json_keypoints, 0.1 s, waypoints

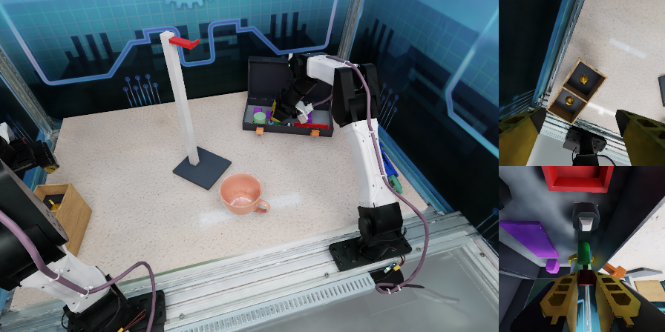R 526 -222 56, 18 52 -84, -95 32 0, 19. L 260 435 228, 23 10 -97, 37 -93 0, 93. Camera -225 73 694, 64 -17 -75, -26 -96 0
{"right": {"points": [504.4, -284.5, 156.2, 544.1, -228.4, 55.9, 507.1, -215.8, 56.0]}, "left": {"points": [232.6, 423.0, 344.0, 281.4, 382.4, 227.6, 239.2, 487.2, 228.2]}}

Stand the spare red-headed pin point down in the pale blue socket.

{"right": {"points": [503.6, -284.6, 155.7, 550.0, -231.4, 55.2, 500.7, -214.6, 54.8]}, "left": {"points": [232.4, 423.0, 343.6, 281.9, 381.8, 227.6, 239.3, 486.5, 227.4]}}
